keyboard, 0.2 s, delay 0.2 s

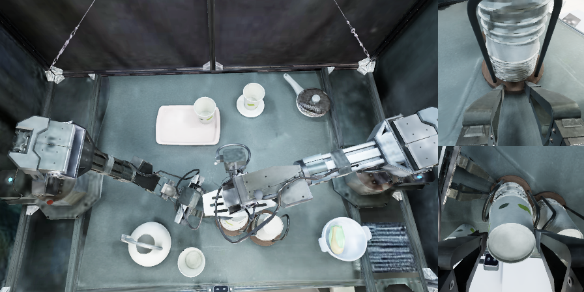R 49 645 66, 1 100 -1, 99 -1 12, 49. L -2 815 81, 85 40 -34, -37 1 -93, 25. Camera 838, 1 94 34, 100 -1 0

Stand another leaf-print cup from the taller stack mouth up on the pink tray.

R> r37 w1 j1 x6
